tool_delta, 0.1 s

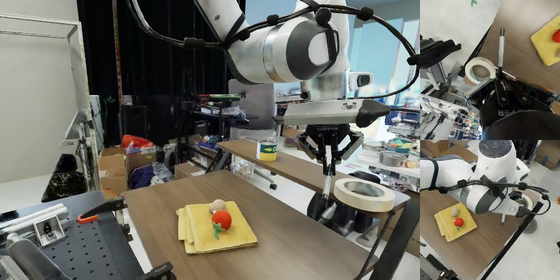R 268 196 497, 23 97 12, -85 14 51, 12. Camera 391, 0 25 97, 100 0 0

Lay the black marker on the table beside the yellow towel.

R533529491499502503488
